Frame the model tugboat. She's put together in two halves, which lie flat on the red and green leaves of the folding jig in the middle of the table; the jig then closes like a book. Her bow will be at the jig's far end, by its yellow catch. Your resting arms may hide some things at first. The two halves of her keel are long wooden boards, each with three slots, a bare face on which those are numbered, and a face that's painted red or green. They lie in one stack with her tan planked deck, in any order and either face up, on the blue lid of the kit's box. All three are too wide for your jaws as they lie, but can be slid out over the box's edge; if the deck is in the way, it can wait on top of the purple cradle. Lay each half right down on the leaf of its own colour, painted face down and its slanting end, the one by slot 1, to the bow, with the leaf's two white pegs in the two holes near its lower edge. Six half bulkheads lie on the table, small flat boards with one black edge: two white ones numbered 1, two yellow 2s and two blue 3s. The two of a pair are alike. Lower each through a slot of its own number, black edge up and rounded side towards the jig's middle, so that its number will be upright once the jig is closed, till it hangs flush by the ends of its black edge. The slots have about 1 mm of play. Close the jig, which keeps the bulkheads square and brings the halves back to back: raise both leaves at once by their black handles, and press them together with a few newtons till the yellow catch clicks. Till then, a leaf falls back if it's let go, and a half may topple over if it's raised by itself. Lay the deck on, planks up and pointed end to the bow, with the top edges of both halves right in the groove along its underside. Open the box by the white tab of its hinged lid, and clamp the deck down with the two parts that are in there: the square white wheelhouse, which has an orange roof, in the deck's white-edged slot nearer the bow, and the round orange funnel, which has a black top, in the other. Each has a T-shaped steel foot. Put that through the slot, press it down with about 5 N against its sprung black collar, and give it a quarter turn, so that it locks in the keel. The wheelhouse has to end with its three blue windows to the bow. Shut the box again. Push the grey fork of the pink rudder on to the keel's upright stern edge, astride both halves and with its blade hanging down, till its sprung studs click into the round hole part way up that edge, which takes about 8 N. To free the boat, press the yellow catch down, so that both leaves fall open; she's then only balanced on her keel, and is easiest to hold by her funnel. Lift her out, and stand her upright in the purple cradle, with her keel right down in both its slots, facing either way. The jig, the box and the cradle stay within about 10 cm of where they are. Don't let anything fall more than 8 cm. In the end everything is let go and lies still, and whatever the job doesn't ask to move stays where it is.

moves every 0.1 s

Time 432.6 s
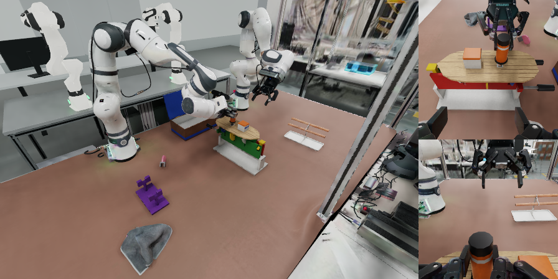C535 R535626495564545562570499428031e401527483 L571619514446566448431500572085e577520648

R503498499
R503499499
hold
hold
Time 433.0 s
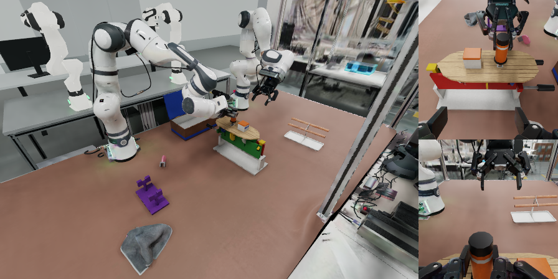C535 R536625495565545562569499428031e401527483 L571619514446566448431500572085e577520648

hold
R499502499
R498503499
R498504499
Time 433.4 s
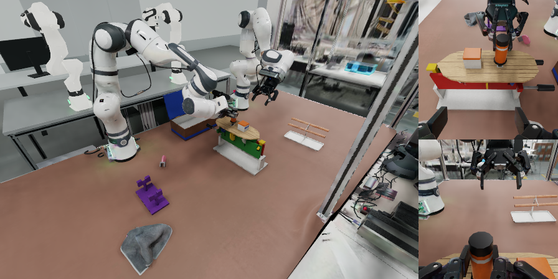C535 R536626495565545562569499428031e402527483 L571619514446566448431500572085e577520648

R498505499
R498507499
R498508499
R498509499
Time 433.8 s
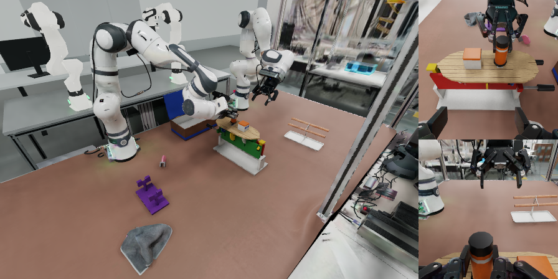C535 R536627495565544562569499428031e403527483 L571619514446566448431500572085e577520648

R498512498
R497512498
R497512498
R497512498
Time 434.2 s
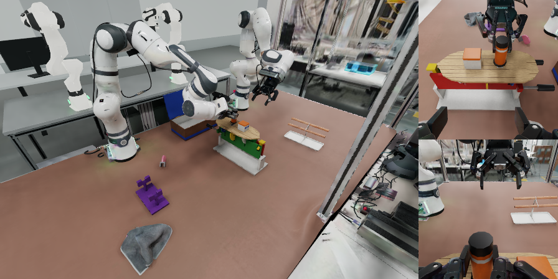C535 R536627495565543562569499428031e403528483 L571619514446566448431500572085e577520648

R497512499
R497512499
R497512499
R497512498
R497512498
R497509499
R497505499
R497501499
R497497499
R497493499
R497490500
R497490500
R496491500
R495492500
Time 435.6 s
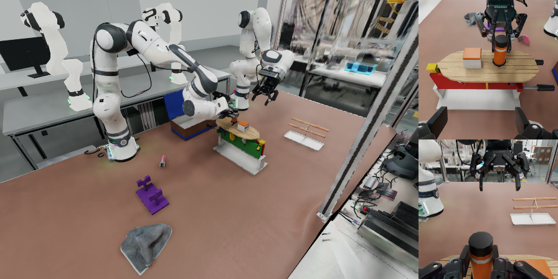C535 R537626495566543562569498428031e403528483 L571619514446566448431500572085e577520648

R494493500
R494493500
R494493500
R494492501
R495492502
